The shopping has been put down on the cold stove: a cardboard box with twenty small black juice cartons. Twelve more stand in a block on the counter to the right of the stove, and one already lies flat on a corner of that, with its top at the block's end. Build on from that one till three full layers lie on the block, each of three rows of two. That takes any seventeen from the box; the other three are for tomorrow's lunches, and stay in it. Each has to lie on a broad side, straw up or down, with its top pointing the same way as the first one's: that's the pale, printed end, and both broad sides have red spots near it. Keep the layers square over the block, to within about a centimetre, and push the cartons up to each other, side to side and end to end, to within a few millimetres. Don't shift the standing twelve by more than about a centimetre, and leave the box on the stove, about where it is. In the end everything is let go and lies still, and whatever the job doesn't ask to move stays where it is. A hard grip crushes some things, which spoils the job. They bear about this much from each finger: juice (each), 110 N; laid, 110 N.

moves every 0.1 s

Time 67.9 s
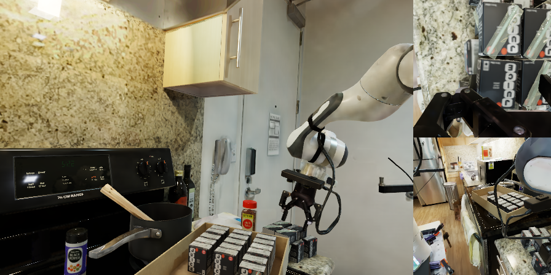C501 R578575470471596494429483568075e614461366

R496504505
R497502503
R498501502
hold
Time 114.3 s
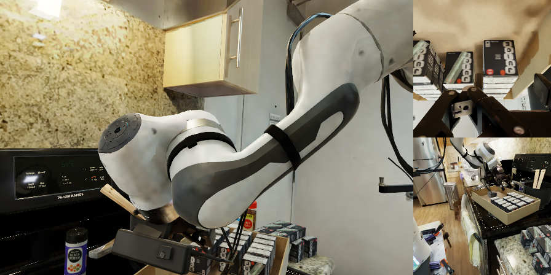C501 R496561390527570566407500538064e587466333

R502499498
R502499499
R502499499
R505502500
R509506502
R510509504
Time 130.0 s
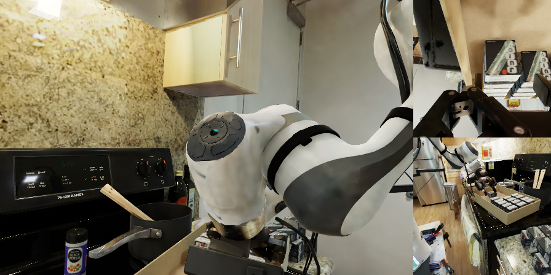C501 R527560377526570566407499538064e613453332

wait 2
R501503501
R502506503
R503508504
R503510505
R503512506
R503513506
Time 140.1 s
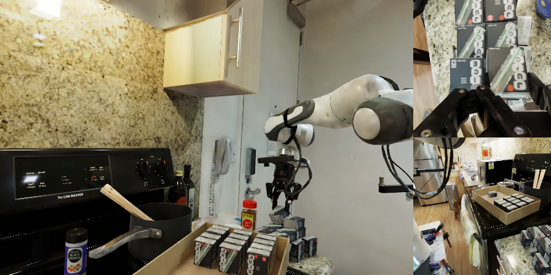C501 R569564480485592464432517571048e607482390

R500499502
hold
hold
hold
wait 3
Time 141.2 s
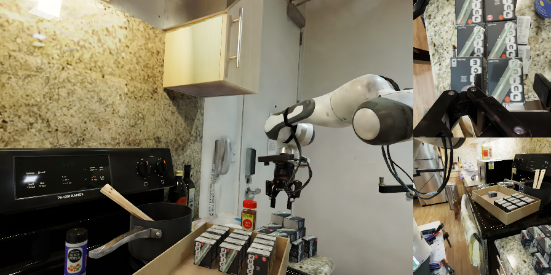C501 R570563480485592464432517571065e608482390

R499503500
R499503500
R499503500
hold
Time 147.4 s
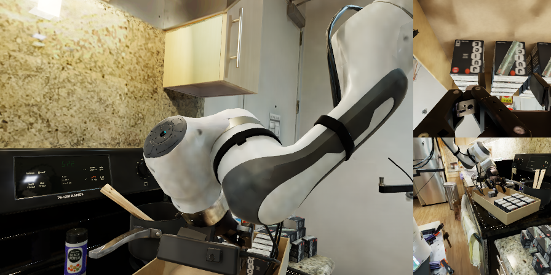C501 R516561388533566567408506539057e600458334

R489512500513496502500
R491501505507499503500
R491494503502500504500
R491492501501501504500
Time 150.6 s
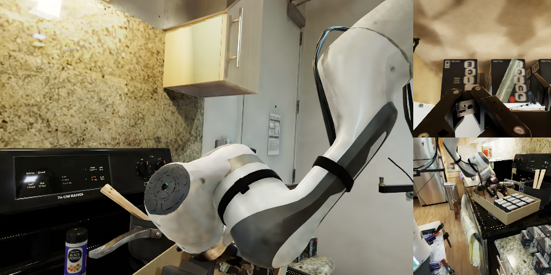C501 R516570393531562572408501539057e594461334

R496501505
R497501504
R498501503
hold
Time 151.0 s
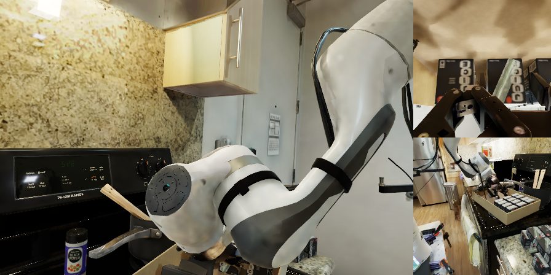C501 R516571394530561573407500538057e594461334

hold
hold
hold
hold
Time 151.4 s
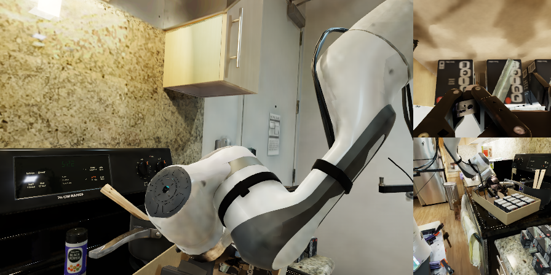C501 R515571394530561573407500538057e594461334

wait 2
R501500502
R502501504
R503502507
R504503509
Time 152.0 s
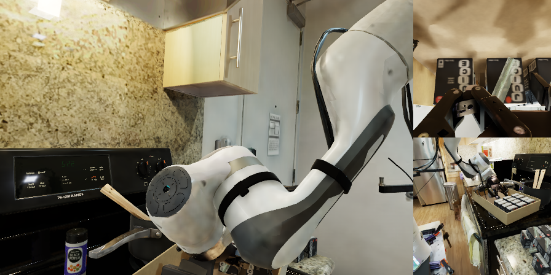C501 R516571395530561573407500538057e594461334

R505504512
R507505513
R506504511
R504503507
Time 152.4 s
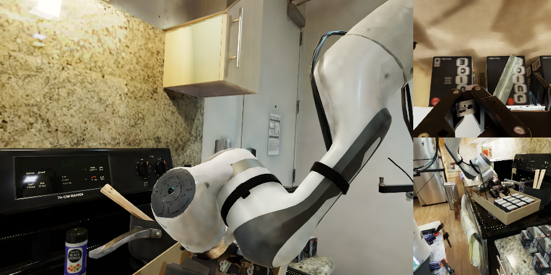C501 R517571398530560574408500538057e594461335

R502502503
R501501500
R500501498
R500500497
R500500497499499500480
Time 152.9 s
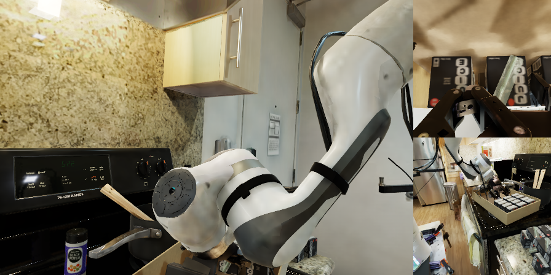C501 R517572399530561574408500538055e594461335

R500500497499499500480
R500500497499499499484
R500500498499499499489
R500500498499499499489
R500500498499499499489
R500500498
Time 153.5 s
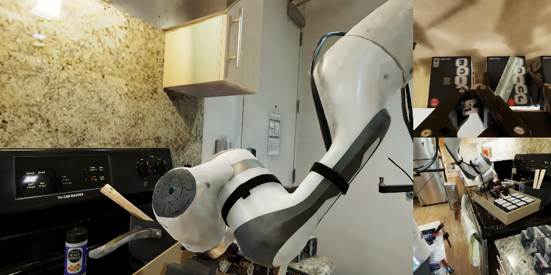C501 R517572398530561574407500538048e594461335

R500500498
R500500498
R501500498
R494490492500500502490
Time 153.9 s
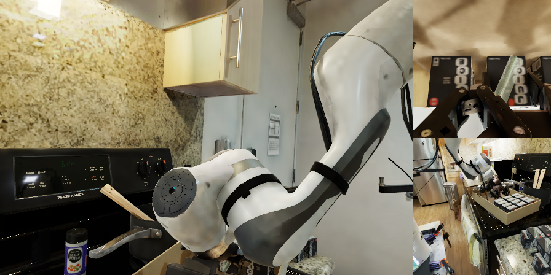C501 R517572398530561574407500537048e594461335

R487480486500500504490
R486468484499501504490
R490456487499502504490
R497441493497504503490
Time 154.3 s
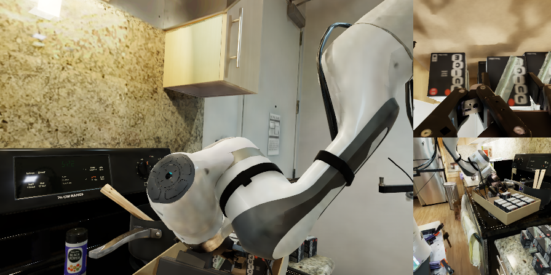C501 R513566394526563573406498535048e597460335

R503430498494505502490
R515422513488508504490
R525419528482509505490
R540432548476511508490
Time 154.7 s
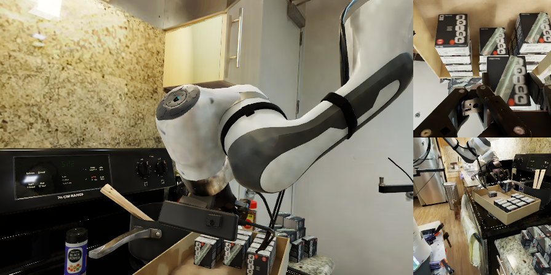C501 R515546396527572564408499540048e608455335

R551446563472512511490
R558467569470513515490
R558483570468513518490
R555499566468513521490
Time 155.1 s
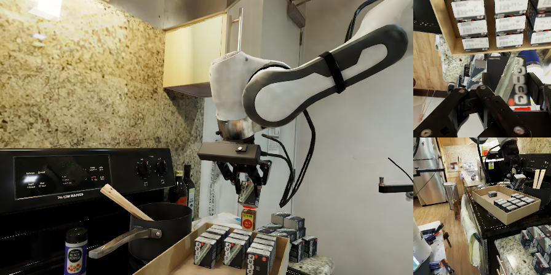C501 R532536418523591535414502551048e621452339

R553509561468513522490
R549515557468512524490
R546518554468512526490
R541523553468512528490
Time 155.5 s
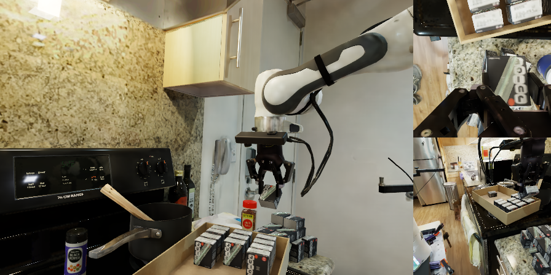C501 R549541434502600499420502560048e625452345

R537527555468511529490
R532530552470510527490
R527532549472508526490
R517531542477506522490
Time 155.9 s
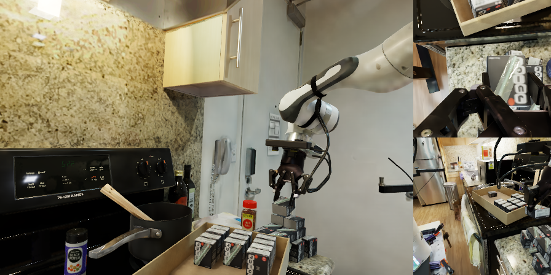C501 R562550447472591469426500568048e619456357

R511529536480504518490
R504522528486502513490
R500515521490501509490
R495505515494501505490
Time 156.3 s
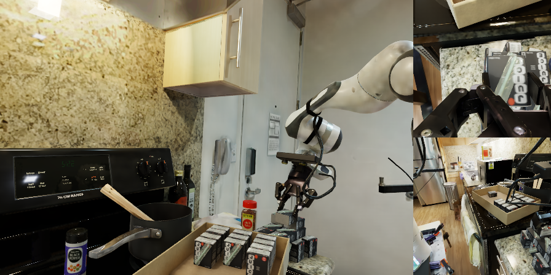C501 R566560453459581458428500570048e613463370

R493496510496501503490
R493491507497501502490
R494489505
R495490504
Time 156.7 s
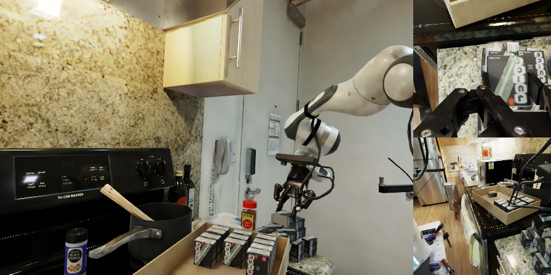C501 R565560454458580457428499569048e612465372

R496492504
R498494504
R499497504
R500499503
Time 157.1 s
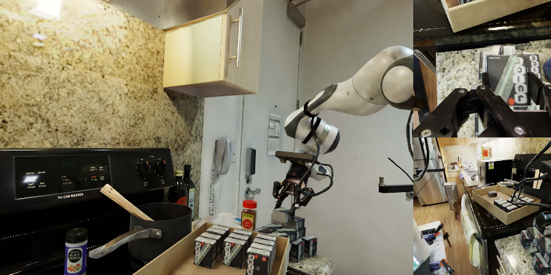C501 R564558455456579456428499570048e612465373

hold
hold
hold
hold
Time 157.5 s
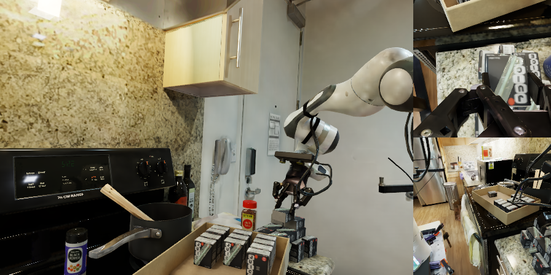C501 R564558455457579456429500570048e611466373

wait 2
R500507499
R501515500
R502522501
R504527503
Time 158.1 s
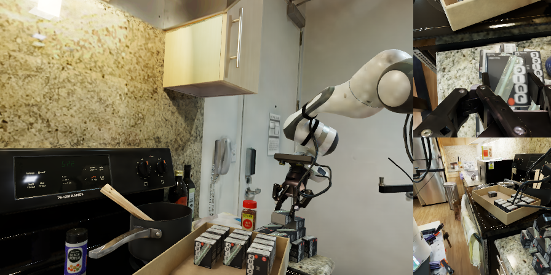C501 R564561455457578455429502571048e611467374

R506526506
R508523508
R509516510
R510511511503499501490
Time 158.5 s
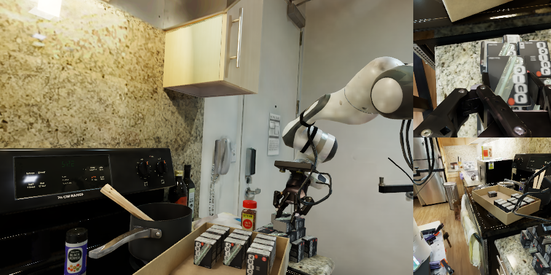C501 R566567456458578454429503571048e609469376

R509506511503499501490
R507504510503499501490
R505503508503498501490
R503503506502498501490
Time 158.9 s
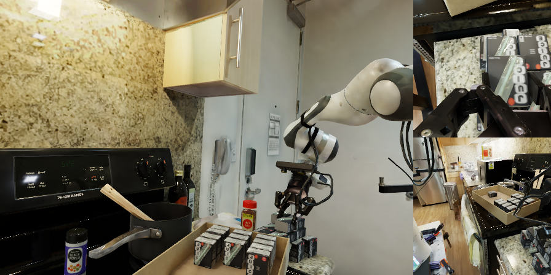C501 R567567458457579455430503571048e609470377

R502504505502498501490
R503504504
R503504504
R502503503
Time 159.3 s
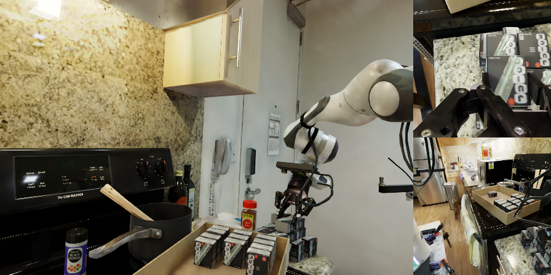C501 R568568458458579455429502570048e609470378

R501502502
hold
hold
hold
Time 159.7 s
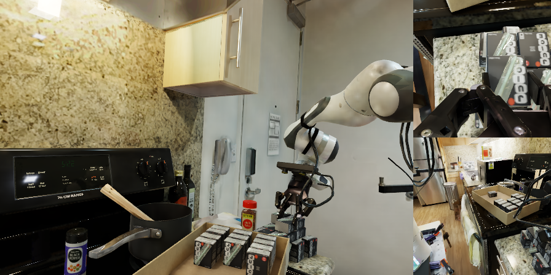C501 R568568459457579455428501570048e609470378

hold
hold
hold
hold
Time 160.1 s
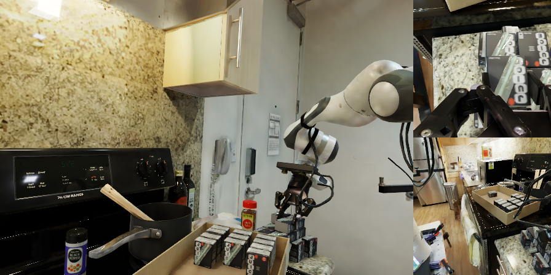C501 R568568459457579456428501570048e609470378

hold
hold
R501500500500500500516
R501500500500500500516
R501500500500500500516
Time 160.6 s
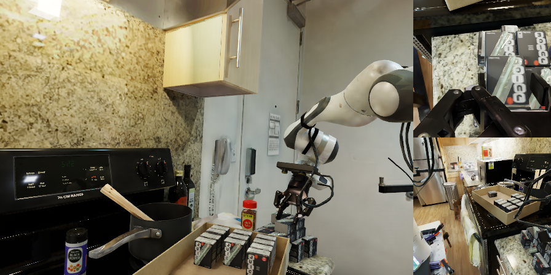C501 R568568459457579456429500570061e609470378

R500500499500500500507
R500500498
R499500498
R499500498
R500500498
R500500498
R500500498
R500500498
R500491499
R499481499501500501500
R499474499
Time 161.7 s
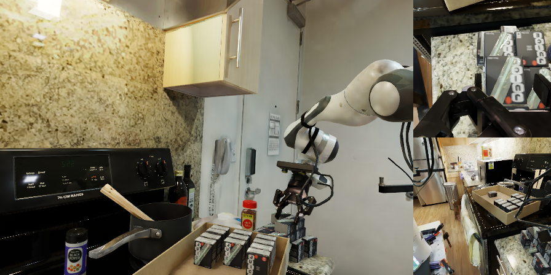C501 R568567460457579457429499570064e610470378

R500469499
R498466491501500498500
R497465484501499496500
R484462471504498492500
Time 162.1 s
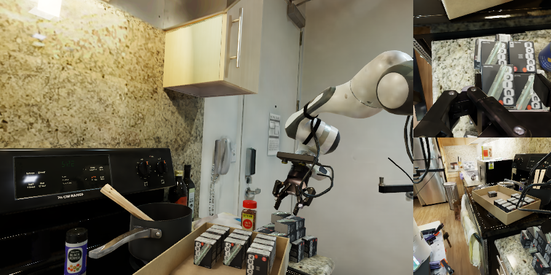C501 R566558459458581459428497569064e612466373

R471459460508497489500
R455462447513496486500
R444466438517495485500
R438475431519494484500
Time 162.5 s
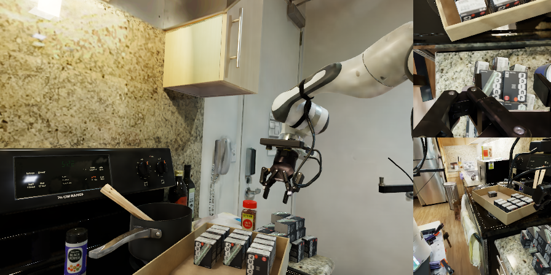C501 R552547447472591468423499563064e614459360

R438482428521494484500
R439491429523494484500
R441498431524493484500
R442505434526493483500
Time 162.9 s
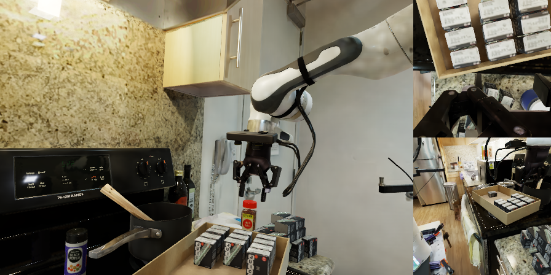C501 R531543426491599490417498555064e618453347

R441510437528493482500
R441516441531493481500
R440521444534492480500
R444528454536493480500
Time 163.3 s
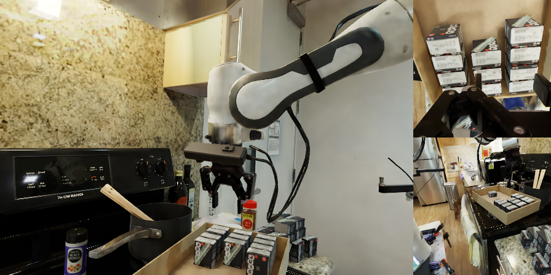C501 R515545407508598519412498547064e615453341

R446533463537493480500
R458535479534496481500
R466534492531497482500
R478527506525500486500
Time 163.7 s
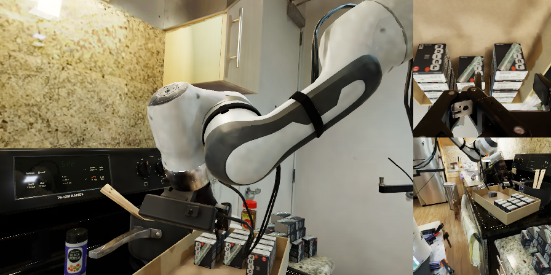C501 R502557394521580556407499537064e599459337

R487520513519501490500
R493510515512502494500
R497501513507502497500
R499496509504502498500
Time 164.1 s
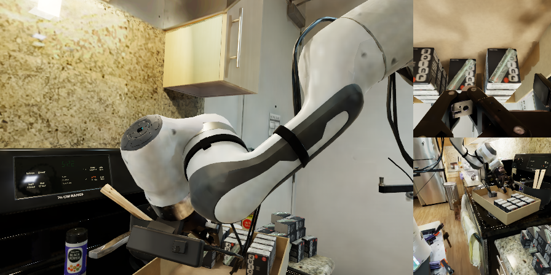C501 R499562395525572565407500536064e591463336

R500494507503502499500
R501495506503502499500
R502496506502502498500
R501498505502502499500
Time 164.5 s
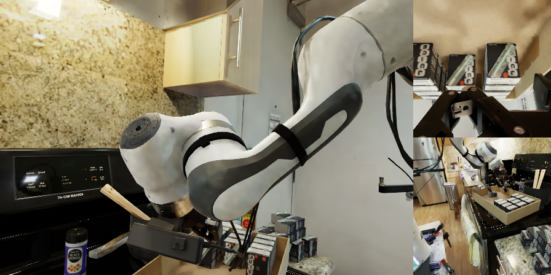C501 R499560397526571566407500537064e591464336

R500500503
hold
hold
hold
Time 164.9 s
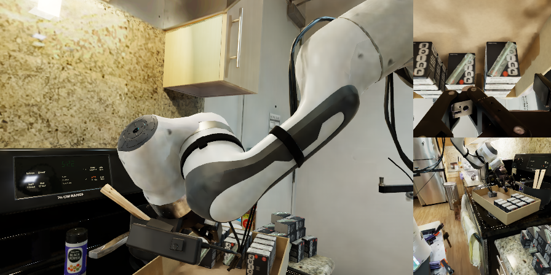C501 R499561397527570566407500538064e590464335

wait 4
R503502501
R505505502
R506507504
R507510505
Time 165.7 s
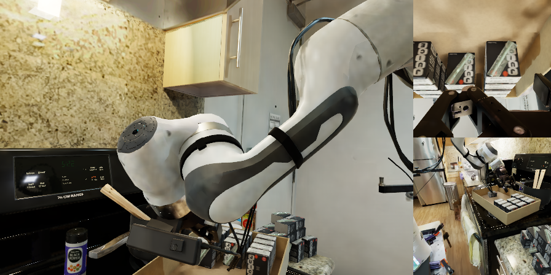C501 R499561398527570566407500538064e589464335

R507512506
R506513507
R505514507
R504515507
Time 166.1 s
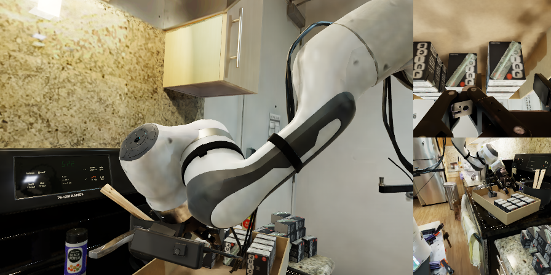C501 R501563400529569567408501539064e589465336

R506518510
R508521513
R507521514
R506520513
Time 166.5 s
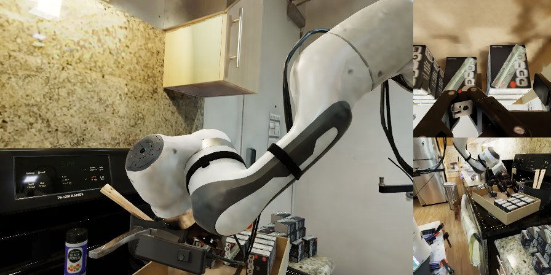C501 R502567403529569567408501539064e588465337

R503514509
R500510505
R498506500
R497504498
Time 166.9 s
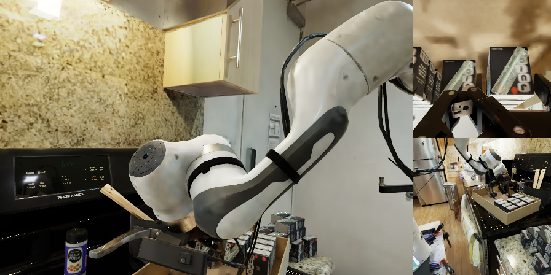C501 R503569405529569567408501539064e587466338

R497503496
R496501494
R497501495498498502473
R497501495498499502473
R498501496498499502477
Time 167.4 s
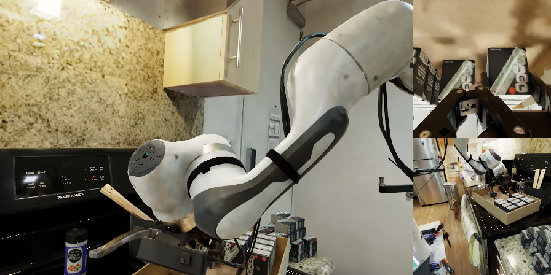C501 R502569405528569567408501538050e587466337

R498502496498499501486
R500503496498499501489
R500503496498499501489
R500503496498499501489
R500503496
R500502496
R500502496
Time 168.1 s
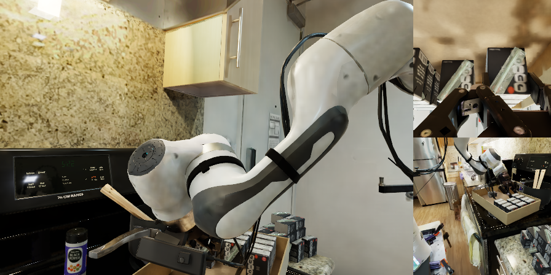C501 R502569405528569567408500538049e587466338

R500502496
R497494492
R494486487499499502490
R494475485498500502490
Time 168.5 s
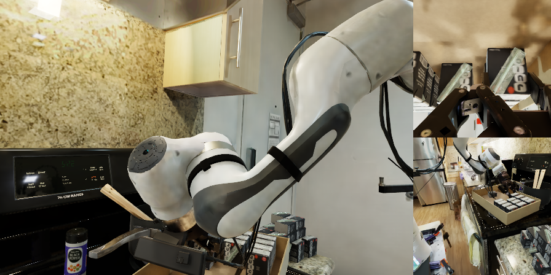C501 R500568402525571566407499537049e589465337

R497463488497502502490
R502447494490504505490
R506435499484506506490
R515428511472509510490
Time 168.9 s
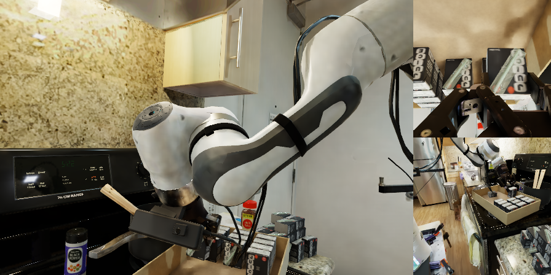C501 R499558398521580556408497539049e595461338

R522426522464511514490
R532437538459512516490
R539449550458513517490
R544469558460513515490
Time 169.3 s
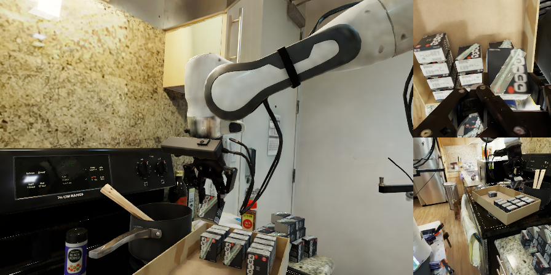C501 R507541408510598516414500552049e606456344

R545485562462513514490
R542496562467511512490
R538500561471510511490
R532504558476508509490
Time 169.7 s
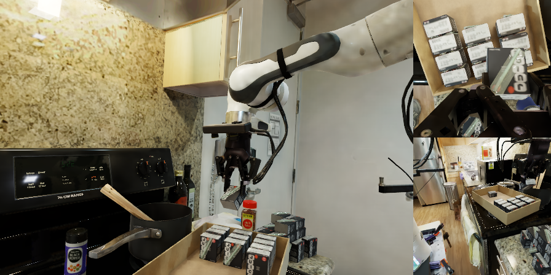C501 R522539428494598482422507562049e609458353

R528505555480507508490
R527507554482506507490
R529508554484506507490
R533511557485506507490
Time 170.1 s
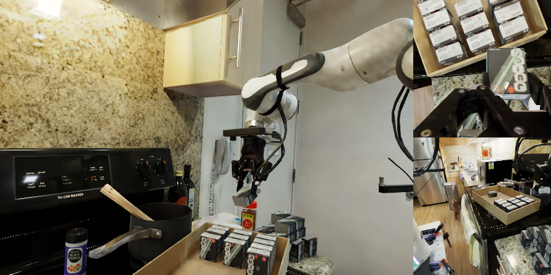C501 R533542444482593467427510568048e607463365

R536514559486505507490
R538518557486504506490
R538521555487503506490
R534524545488502505490
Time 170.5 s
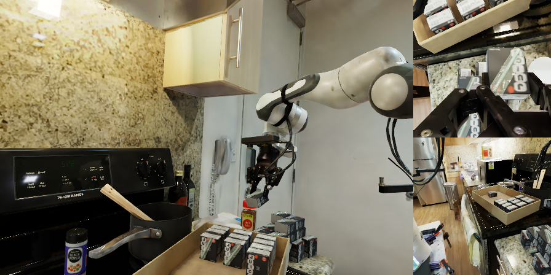C501 R544547459473587459431512572048e607470377

R530526536489500504490
R520521522491498503490
R511515511492497501490
R502505503495496500490
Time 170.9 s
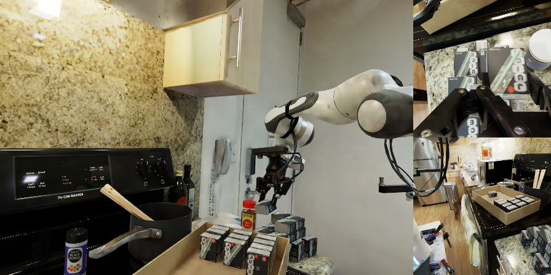C501 R554556469468582453433515573048e609480388

R497498499496496500490
R495494498497497500490
R496493497497497499490
R497494497497497499490
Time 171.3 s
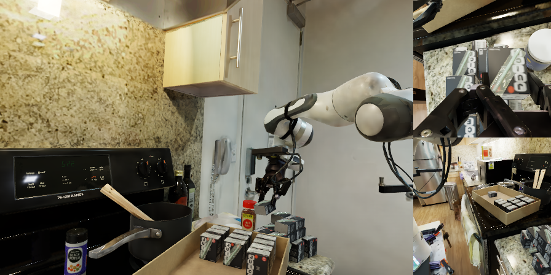C501 R553556469468582452432515572048e608481389

R498495496497498499490
R499497498497498499490
R499498499
R500498501
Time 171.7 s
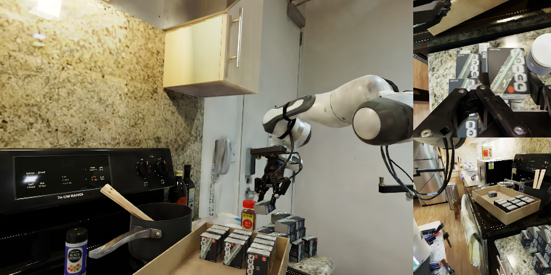C501 R553556468469580449430517570048e608483391

R500498502
R501498501
hold
hold
